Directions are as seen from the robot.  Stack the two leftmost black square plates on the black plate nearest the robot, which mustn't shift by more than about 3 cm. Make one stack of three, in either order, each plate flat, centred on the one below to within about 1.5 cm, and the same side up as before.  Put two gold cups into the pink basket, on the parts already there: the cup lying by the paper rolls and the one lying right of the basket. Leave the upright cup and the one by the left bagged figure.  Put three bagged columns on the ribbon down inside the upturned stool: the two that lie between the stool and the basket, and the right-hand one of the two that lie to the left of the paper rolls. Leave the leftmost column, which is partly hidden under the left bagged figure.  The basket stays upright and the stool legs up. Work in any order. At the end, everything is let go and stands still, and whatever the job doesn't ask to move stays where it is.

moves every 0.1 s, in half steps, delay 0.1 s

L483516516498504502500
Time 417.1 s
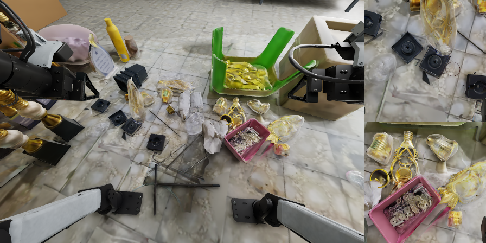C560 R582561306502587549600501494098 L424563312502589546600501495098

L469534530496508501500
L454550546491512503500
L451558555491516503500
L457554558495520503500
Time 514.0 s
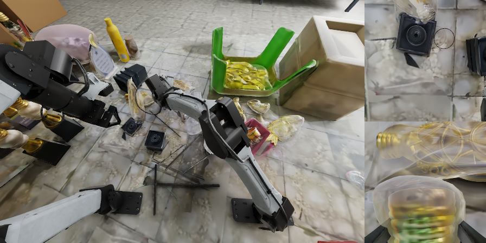C560 R472625371490565575597522494050 L431588307509597524595498469097

R506416475
R509442479
R513456482
R511456483
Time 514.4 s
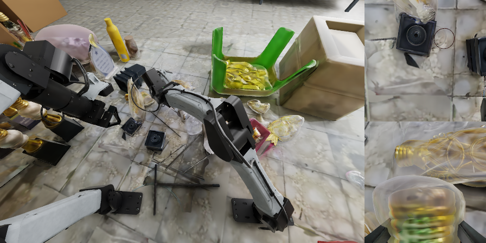C560 R472618369489564576597523495050 L431588307509597524595498469097

R510454485
R508452487
R505454493506504503500
R505468497506504503500
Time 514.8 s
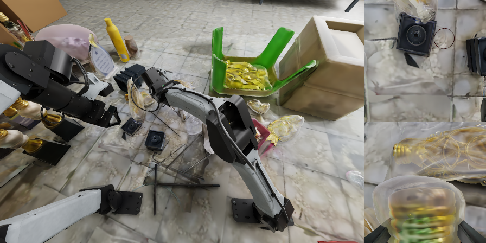C560 R473616367490565575597522494050 L431588307509597524595498469097

R504490501
R504510503
R502516502
R500516502
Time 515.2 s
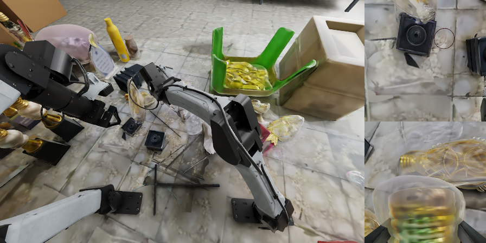C560 R473611367490563577597524494050 L431588307509597524595498469097

R500514502
R500512502
R500512502
R498512502
R497510504
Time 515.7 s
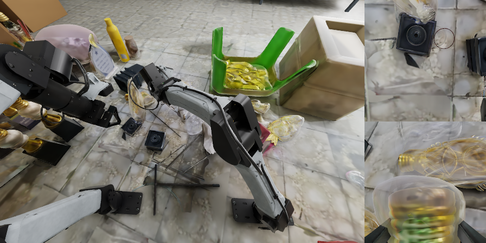C560 R473611367490563577597523493050 L431588307509597524595498469097

R497508504
R519488493
R541468482500500498500
R572442465501500496500
R591388462508500499500
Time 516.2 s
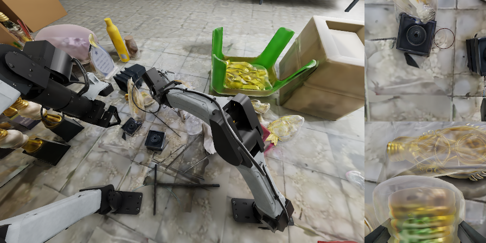C560 R477617363493567574598519492050 L431588307509597524595498469097

R567370484515500506500
R562372493519500509500
R558406489514498504500
R573442471507498497500
